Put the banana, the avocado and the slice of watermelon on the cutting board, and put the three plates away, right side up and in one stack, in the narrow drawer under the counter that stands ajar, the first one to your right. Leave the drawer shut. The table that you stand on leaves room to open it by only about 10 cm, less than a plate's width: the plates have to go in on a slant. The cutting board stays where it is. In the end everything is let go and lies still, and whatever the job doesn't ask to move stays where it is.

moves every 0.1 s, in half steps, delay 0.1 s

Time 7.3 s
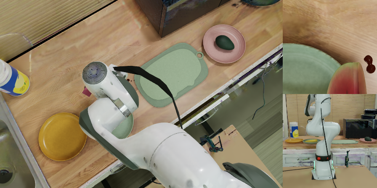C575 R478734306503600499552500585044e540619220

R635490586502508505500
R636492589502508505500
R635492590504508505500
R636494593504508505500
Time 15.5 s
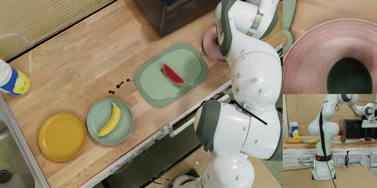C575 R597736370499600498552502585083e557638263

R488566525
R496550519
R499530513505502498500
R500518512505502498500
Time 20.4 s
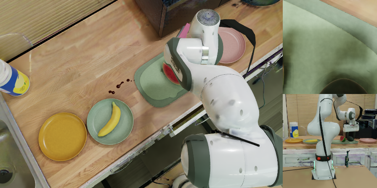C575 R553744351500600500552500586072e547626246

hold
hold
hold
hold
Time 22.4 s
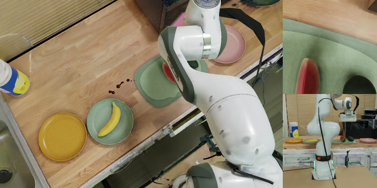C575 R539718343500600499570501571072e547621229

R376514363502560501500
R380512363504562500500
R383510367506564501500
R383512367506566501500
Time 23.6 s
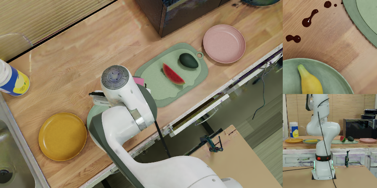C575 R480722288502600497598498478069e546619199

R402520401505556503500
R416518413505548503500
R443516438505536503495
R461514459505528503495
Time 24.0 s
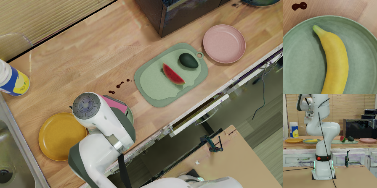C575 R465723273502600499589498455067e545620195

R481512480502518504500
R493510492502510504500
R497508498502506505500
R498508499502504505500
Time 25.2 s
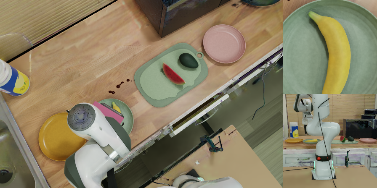C575 R462724271500600500585500447064e544621193

hold
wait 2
R502510505
R504520509
R511544525498500499500
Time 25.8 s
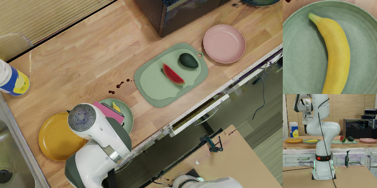C575 R463725271500600500585500447064e544621193

R518568538498502499500
R524586551
R531596559497502498500
R527590554
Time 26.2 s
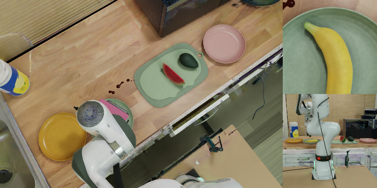C575 R467734277499600501583501444064e542620198

R521582544
R509564528
R500552516
R497534510
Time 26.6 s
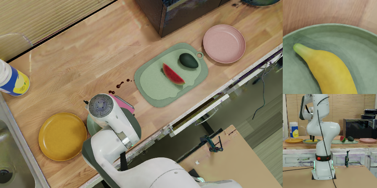C575 R470744282499600500582501443064e538619206

R495520504
R498512503499496497494
R498508503501496498494
R498508503501496498488
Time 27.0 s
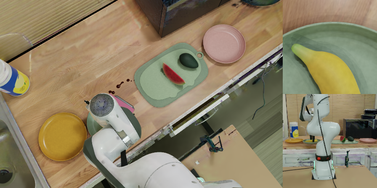C575 R470746283499600500583501444059e538619208

R498508503501496498488
R499508502499496497488
R497506501499498497488
R496504500498500499488
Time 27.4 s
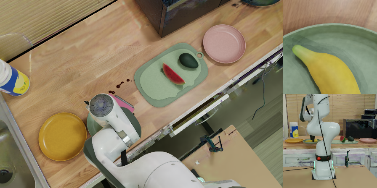C575 R470747283500600500584500445040e538619209

R495500502500500500488
R495498502500502500488
R495498502500502500488
R495498502500502500488
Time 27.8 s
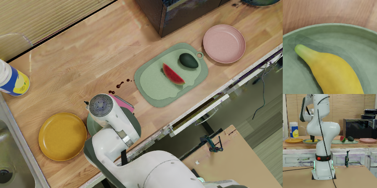C575 R470747283500600500584500446035e537619209

R496498500500502500494
R498498499500502500494
R498498499500502500494
R499498497500500500504
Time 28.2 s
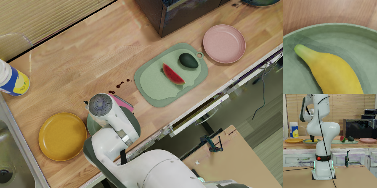C575 R470747283500600500584500445035e537619210

hold
hold
hold
hold
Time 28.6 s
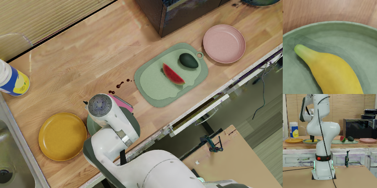C575 R469747283500600500584500445035e538619209

hold
R502482501
R502466501
R509436505500498500500
R519408506498494499500
R546416528498478499500
R570432547498460499500
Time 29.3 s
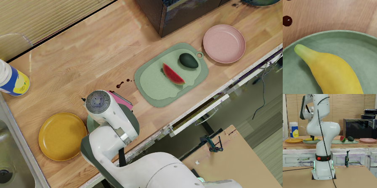C575 R470738286500600501585500447035e539619207

R594464565497446501500
R608486577497438498500
R615498586497434498500
R614504588495430497500
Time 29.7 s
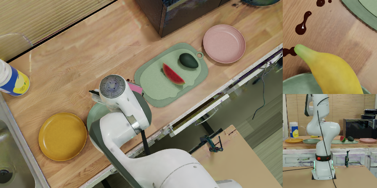C575 R484733298500600502596501471035e542619206

R610506590494428499500
R606506593496428500500
R604506596496428500500
R603506598496428500500
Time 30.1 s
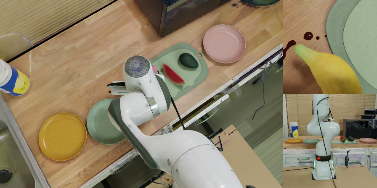C575 R499734309500600501600500501035e543619211

R594514595497434501500
R587522591497438501500
R557548565497456501500
R532570541499470502500
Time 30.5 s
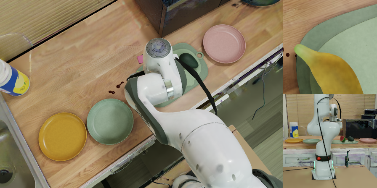C575 R514736322501600500595499531035e544619220

R510568522500482500500
R502556513500488500500
R502532508502490501500
R502512505502492501500
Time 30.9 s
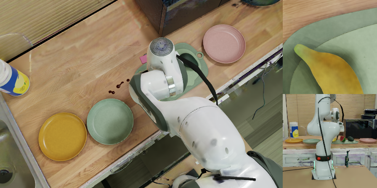C575 R517746326501600499593500537035e543621228

R502500504502492501517
R502496504502494501517
R501496503503494502510
R501496503503494502500
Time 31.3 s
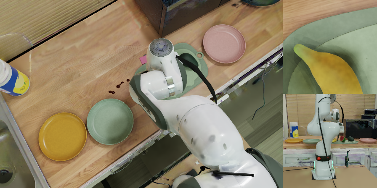C575 R517746326501600499592499538051e543621230

R502496501502494501500
R504498498
R504498498
R504498498
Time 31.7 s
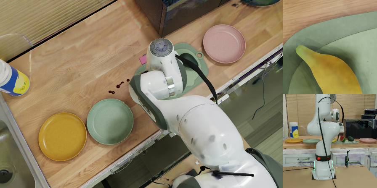C575 R516746326501600500591499541051e543621229

R502498497
hold
R500498496
R500500496
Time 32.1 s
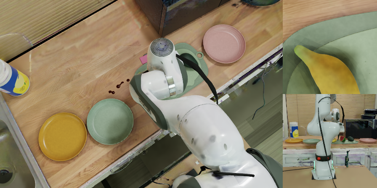C575 R517746327501600500591499541051e543621229

R500500496
R500502496
hold
hold
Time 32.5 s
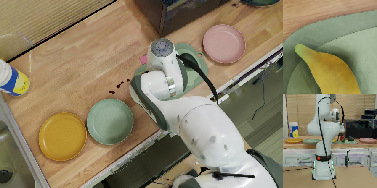C575 R517746326501600500591499541051e543621229

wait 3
R497488501
R497478501
R497446501
R498420499
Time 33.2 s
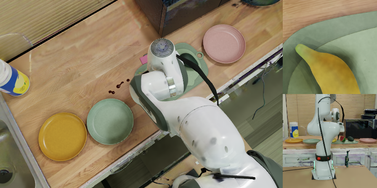C575 R517744327500600501591499540051e543620227

R500386496
R502362497
R522376490496512502500
R543400485496522502500
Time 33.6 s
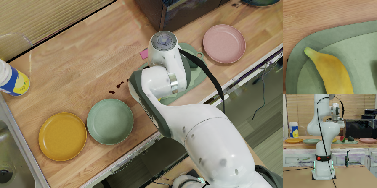C575 R517727326500600503592499539051e545619219

R578452475495540504500
R603494469494554506500
R619524460496564507500
R625536454496570507500
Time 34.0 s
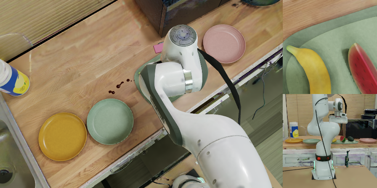C575 R531722323498600502598502519051e547619211

R623538457500574509500
R620536458502574508500
R619534460502574508500
R618534461502574508500
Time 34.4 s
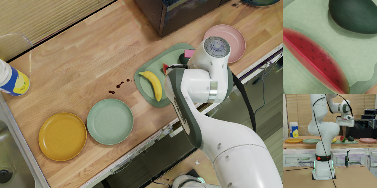C575 R551728317495600503598505484051e548619206

R617534463502574508500
R617534463502574508500
R611540462502574508500
R607546462502572508500
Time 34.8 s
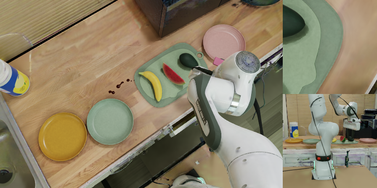C575 R570733311493600507586510450051e549619204

R584564458502572508493
R562582455501570507493
R538580462499558506486
R523570472497546505489
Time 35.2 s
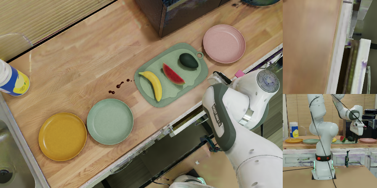C575 R581741305493599511567513427042e549619203

R512546486498530503495
R508526498498518503500
R507512504499510502500
R506506506497508501500
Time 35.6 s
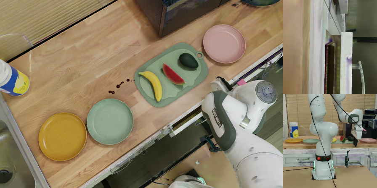C575 R582748302493599512557514419035e549619205

R506506506497506501500
R506506506497506501500
R504506505
R503506506
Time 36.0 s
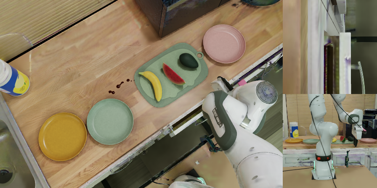C575 R583748302493599512555514418035e549619206

R502504508
R500500509
R501498507
R500498504
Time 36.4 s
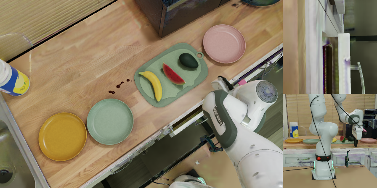C575 R583749302492599512554514417035e550619207

hold
hold
hold
hold
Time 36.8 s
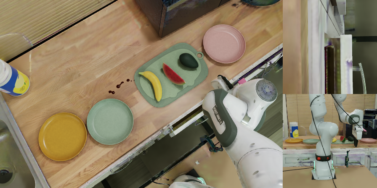C575 R583749303493599512554514417035e550619208

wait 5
R499510497
R500522496
R502548497
R506570497
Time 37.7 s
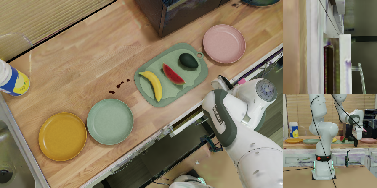C575 R583750303493599511554513417035e551619209

R502580501
R498580503
R499572506
R500562504
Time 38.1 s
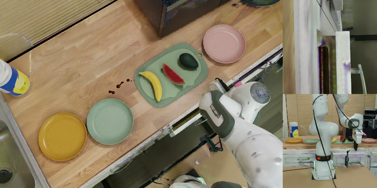C575 R583759303493599511553513416035e553619217

R502554504
R503548502
R511534493
R518522485
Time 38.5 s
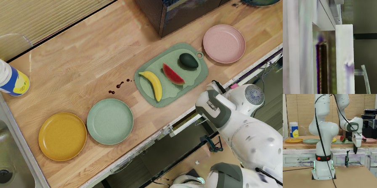C575 R583767303493599510553513416035e554620225

R530512467
R539506451
R545504436
R553502419
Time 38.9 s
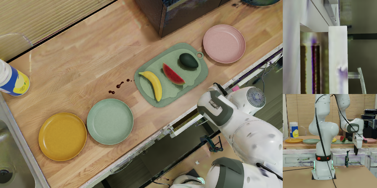C575 R586769299492599510554512417035e555620226

R550502420
R547500425
R537500438
R529498450
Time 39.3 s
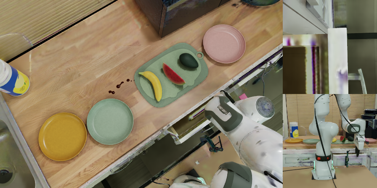C575 R592769291492599510553513416035e556620223

R519498462
R514498471
R511498476
R509498480
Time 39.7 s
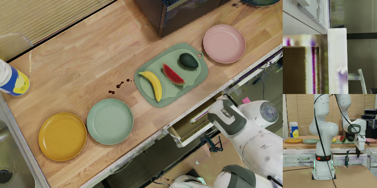C575 R593769289492599510553513416035e557619221

R509498480
R509498480
R508498482
R503498486
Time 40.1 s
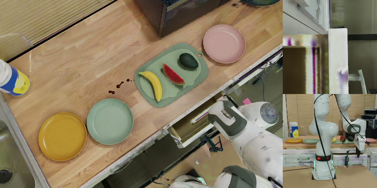C575 R594769287493599511554513417035e556619220

R499498493
R497498498
R496500502
R496500502
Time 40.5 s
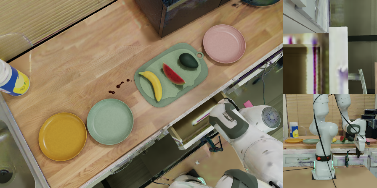C575 R595769286493599512554514417035e556619219

R498500503
R498500503
R498500503
R498500503
R498500503
R498500503
R498500503
R495492509
R492482514
R487450515499500502500
R480420514500500504500
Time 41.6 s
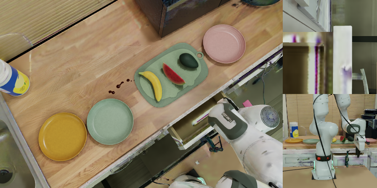C575 R594767287493599511556513418035e555619215

R439400518501486510500
R400392522503472515500
R364392524503460520500
R345396527503452523500
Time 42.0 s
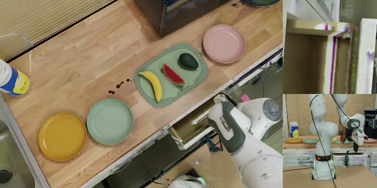C575 R583754290486599510565517426035e551619203

R336400529502448524500
R334402530504446525500
R333402531503444527500
R334402532503444527500
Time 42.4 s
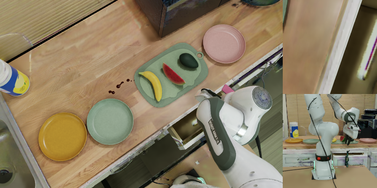C575 R559741293474596506581525446035e550621190

R334406532503444527500
R334412530501444526500
R331426526501442523500
R331436522502440522500
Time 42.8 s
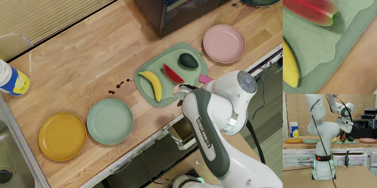C575 R535728297463593499589535472035e554622188

R329456518504438518500
R328472515505436515500
R327494510506432510500
R324506506509430508500
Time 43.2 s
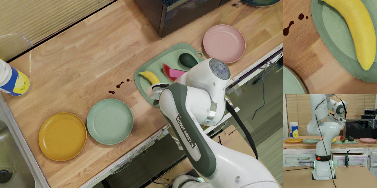C575 R513723297459591493591541499035e556621192

R321518507510428506500
R320526508515428506500
R318532509516428504500
R315534510516428504500
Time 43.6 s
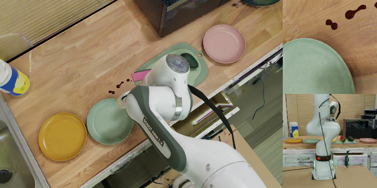C575 R486725294464592484582540540035e552619204

R312534511516428504500
R312534511517428507500
R311536512518428505500
R314538512516428504500
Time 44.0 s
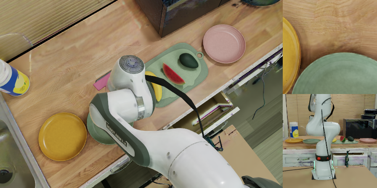C575 R460728292469593481561535571035e543619217

R327538512515434502500
R340536515514442503500
R376530517510456503500
R405524517506468501500
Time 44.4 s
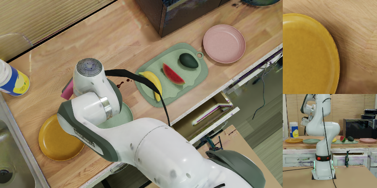C575 R439732291475595480535529589035e533622227

R439516518503482502500
R461510517502490501500
R474506513
R479504509
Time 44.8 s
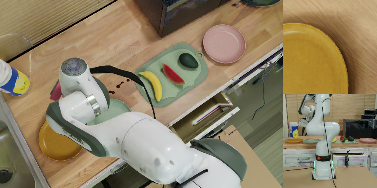C575 R434734293476595479529527592035e528624232

R481504505
R481504505
R484506505
R489506503
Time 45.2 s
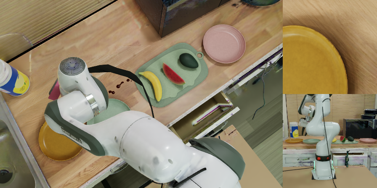C575 R432734293476595479528527592035e527625233

R495504502
hold
hold
R504496500
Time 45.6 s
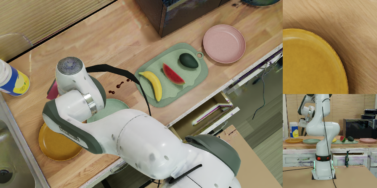C575 R431735293476595479528527592035e526625234

R504496500
R505496498
R504498498
R505498496
